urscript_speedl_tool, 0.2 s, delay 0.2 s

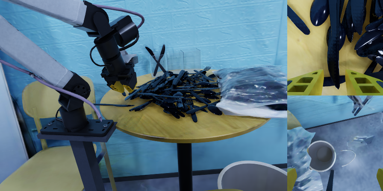R 530 -31 579, 12 87 48, 97 -1 -24, 94. L -87 230 627, 15 93 34, 92 -1 -38, 25. Camera 283, -5 38 92, 99 12 0

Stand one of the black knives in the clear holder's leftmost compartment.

speedl(in_tool([0.000, 0.000, 0.000, 0.00, 0.00, 0.00]), a=5) # right
rq_move(0) # right
speedl(in_tool([-0.012, -0.001, 0.029, 0.00, 0.00, 0.00]), a=5) # left
rq_move(190) # left
